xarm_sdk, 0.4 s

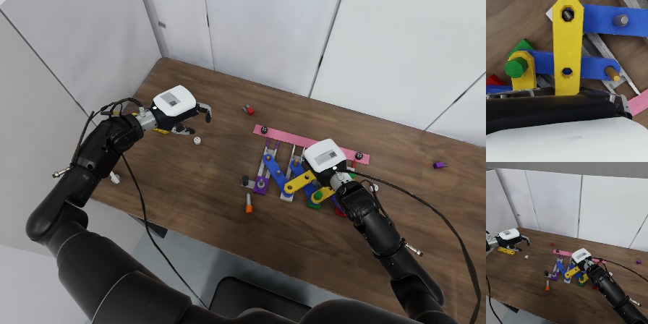R 439 4 58, 0 0 -100, 65 76 0, 30, tips -46 133 169, -43 178 166, -39 122 101, -55 121 97, -76 122 92. L 445 353 132, 12 -34 -93, 73 -60 32, 41, tips 30 127 177, 28 184 175, 27 120 107, 46 120 106, 67 124 106. Camera 56 99 807, 42 13 -90, 31 -95 0
right.set_servo_cartesian([438.6, 4.2, 57.6, 180.0, -0.1, 139.3])
right.set_gripper_position(261)
right.move_thumb(-46.4, 133.1, 168.5)
right.move_index(-43.0, 177.9, 166.0)
right.move_middle(-39.2, 121.9, 100.5)
right.move_ring(-55.3, 121.4, 96.5)
right.move_little(-76.0, 121.6, 91.6)
left.set_servo_cartesian([445.3, 353.0, 132.0, 161.2, 10.0, 47.2])
left.set_gripper_position(362)
left.move_thumb(30.0, 127.2, 177.4)
left.move_index(28.2, 184.3, 175.4)
left.move_middle(27.4, 120.3, 106.9)
left.move_ring(46.2, 119.6, 106.3)
left.move_little(66.5, 124.0, 105.7)

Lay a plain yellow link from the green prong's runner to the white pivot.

right.set_servo_cartesian([437.3, 4.3, 46.7, 180.0, -0.1, 139.4])
right.set_gripper_position(123)
right.move_thumb(-46.4, 133.0, 168.5)
right.move_index(-43.0, 177.7, 165.9)
left.set_servo_cartesian([445.3, 353.0, 131.9, 161.3, 10.0, 47.2])
left.set_gripper_position(427)
left.move_thumb(29.9, 127.8, 177.2)
left.move_index(28.1, 183.8, 175.3)
